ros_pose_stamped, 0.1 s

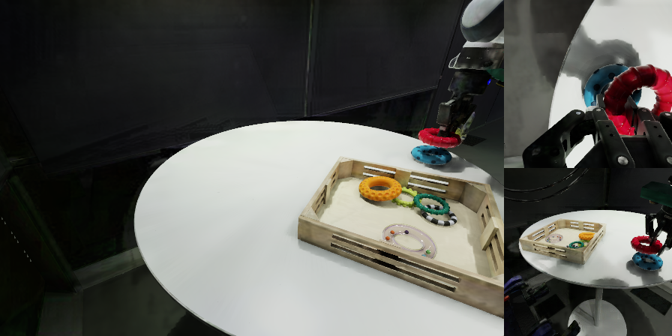R 555 -208 73, 1 18 -98, 8 98 18, 29. Camera 281 573 350, 76 -43 -48, -51 -86 -5
pose: {position: {x: 0.5553, y: -0.2080, z: 0.0734}, orientation: {x: -0.038, y: -0.995, z: -0.088, w: 0.001}}
gripper: {position: 0.0290}

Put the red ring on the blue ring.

pose: {position: {x: 0.5674, y: -0.2209, z: 0.0602}, orientation: {x: -0.027, y: -0.996, z: -0.088, w: 0.001}}
gripper: {position: 0.0000}
